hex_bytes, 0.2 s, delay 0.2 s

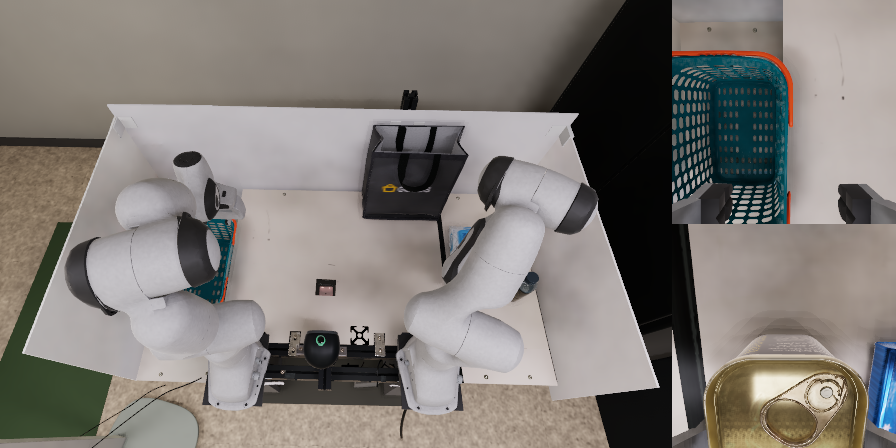R 471 1250 414, 0 98 -22, 100 0 0, 54. L -367 1045 569, 0 100 -9, 100 0 -2, 60. Camera 1287, 1 88 47, 100 -1 0

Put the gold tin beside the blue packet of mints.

8008008008008008006038008008008008008003B6
